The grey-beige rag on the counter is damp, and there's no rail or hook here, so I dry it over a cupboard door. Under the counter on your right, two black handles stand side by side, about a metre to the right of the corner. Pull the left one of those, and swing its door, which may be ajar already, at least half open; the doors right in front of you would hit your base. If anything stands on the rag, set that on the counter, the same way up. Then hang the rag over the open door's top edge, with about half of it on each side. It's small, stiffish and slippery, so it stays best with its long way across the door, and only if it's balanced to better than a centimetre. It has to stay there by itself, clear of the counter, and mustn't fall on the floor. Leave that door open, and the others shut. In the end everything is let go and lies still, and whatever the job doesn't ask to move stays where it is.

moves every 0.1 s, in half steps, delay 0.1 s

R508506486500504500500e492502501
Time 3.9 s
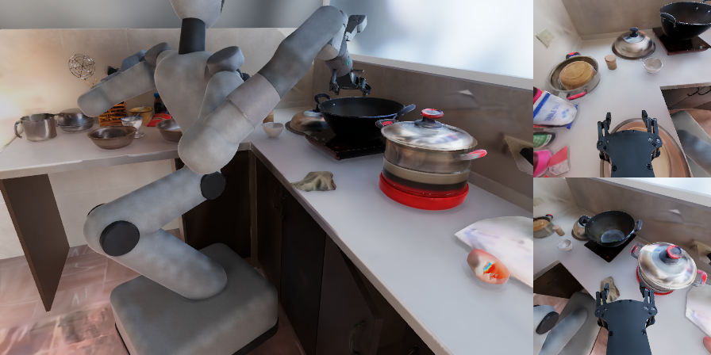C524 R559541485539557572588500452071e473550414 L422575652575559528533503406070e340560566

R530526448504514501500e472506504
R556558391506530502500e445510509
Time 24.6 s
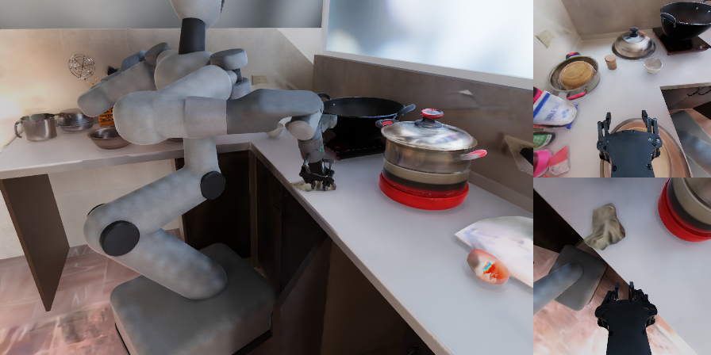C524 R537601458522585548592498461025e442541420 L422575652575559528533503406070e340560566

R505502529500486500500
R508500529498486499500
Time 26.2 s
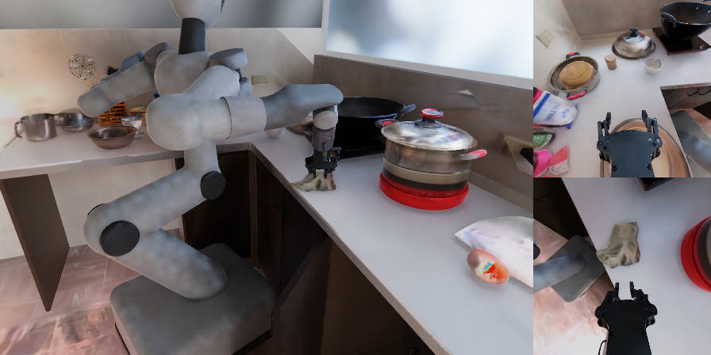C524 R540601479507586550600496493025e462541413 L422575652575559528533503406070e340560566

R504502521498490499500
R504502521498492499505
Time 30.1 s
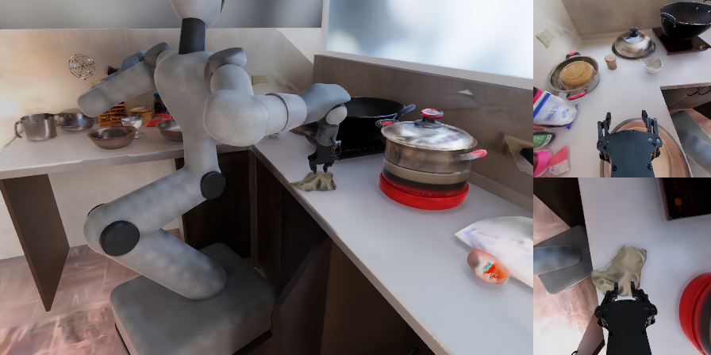C524 R543608502500589546597489521029e490539413 L422575652575559528533503406070e340560566

R501518518500500493500
R500522520500498493500
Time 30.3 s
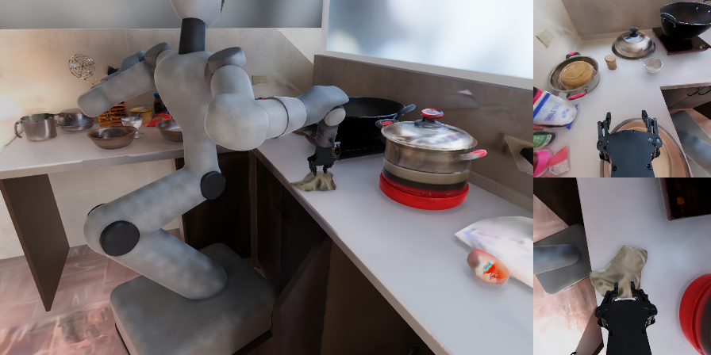C524 R544610504502589545597488521029e490541413 L422575652575559528533503406070e340560566

R498522519499498494500
R498522519498498493500
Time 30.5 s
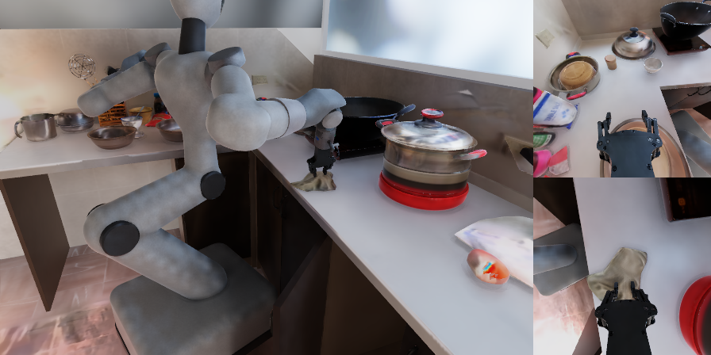C524 R544612505504589545597485521029e491541413 L422575652575559528533503406070e340560566

R497516513
R497518510
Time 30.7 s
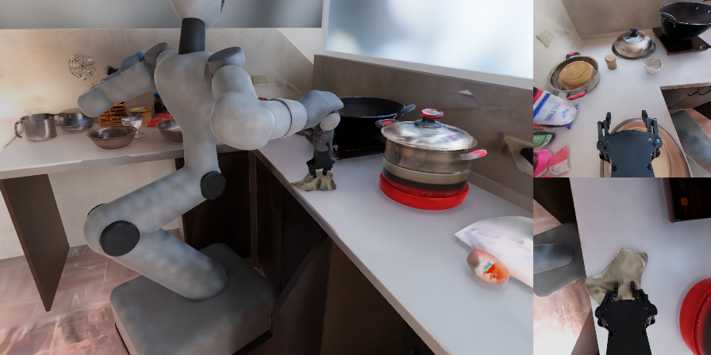C524 R544614507506589545596483522029e493541414 L422575652575559528533503406070e340560566

R501524508e509510505
R501530506e511510506
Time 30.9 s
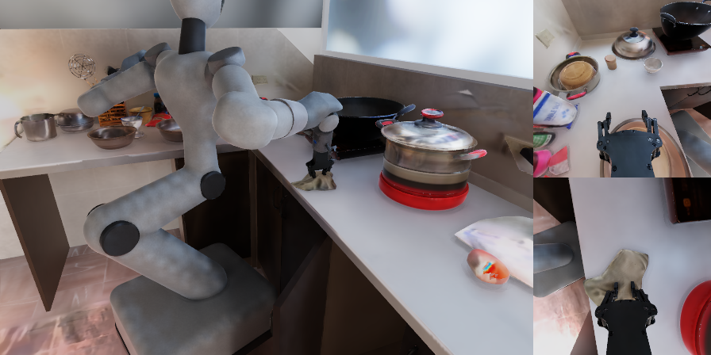C524 R544616508506589545596482522029e494541414 L422575652575559528533503406070e340560566

R499522502
R496516495499500502471
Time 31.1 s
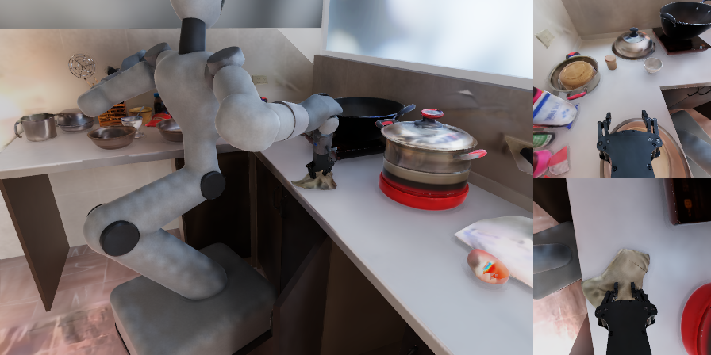C524 R545617510507589546596481522029e495542415 L422575652575559528533503406070e340560566

R495514494498500503471
R495514491498502503481
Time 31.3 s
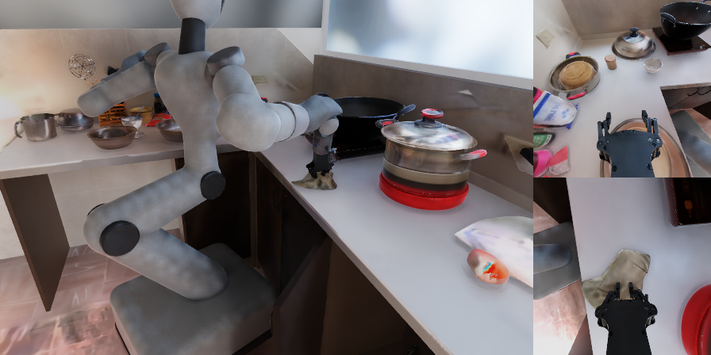C524 R545618510506588546595481523015e495542415 L422575652575559528533503406070e340560566

R495510491498502503492
R495510491498502503492
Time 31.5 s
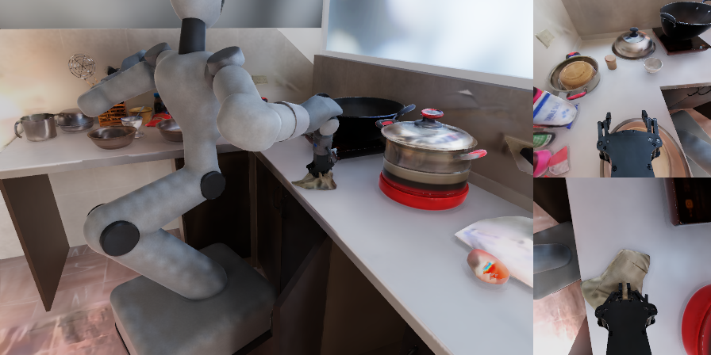C524 R545618510506589546596481523009e496542415 L422575652575559528533503406070e340560566

R495510491498502503492
R493498490502502501492
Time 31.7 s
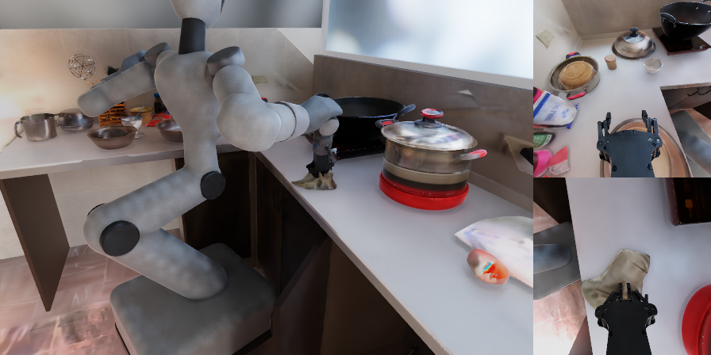C524 R545618510506588546596481523009e495542415 L422575652575559528533503406070e340560566

R490486487507502500492
R489478489511500499492
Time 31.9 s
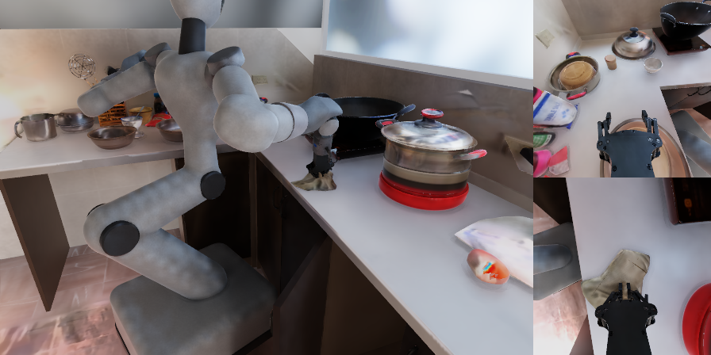C524 R544617509506588547596481522009e493543414 L422575652575559528533503406070e340560566

R493474492514500498492
R496480495508500499492
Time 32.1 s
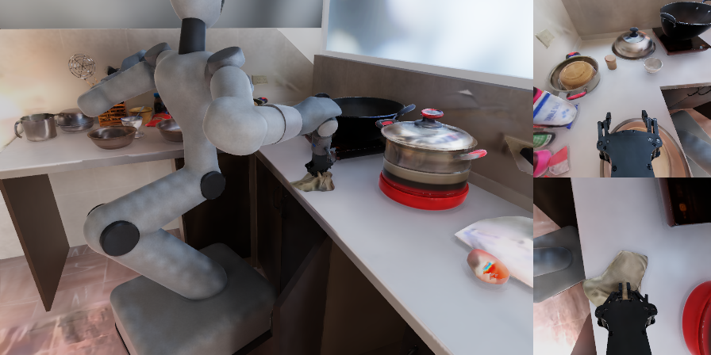C524 R543615508507586551596480521009e488544413 L422575652575559528533503406070e340560566

R496480495507500500492
R492474497508500499492
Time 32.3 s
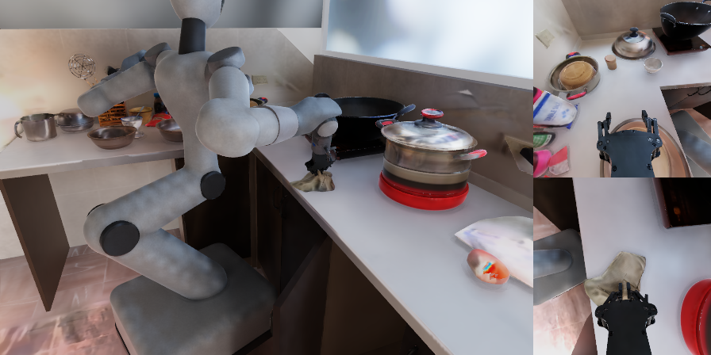C524 R543613508507584554596479520009e485545413 L422575652575559528533503406070e340560566

R492470494510502497492
R491470495510500500492
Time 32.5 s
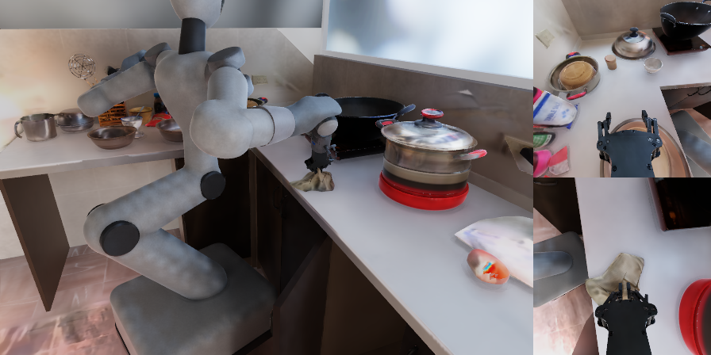C524 R543610507507582556596478519009e482545413 L422575652575559528533503406070e340560566

R494476495508500499492
R495476494504500501492e480512503
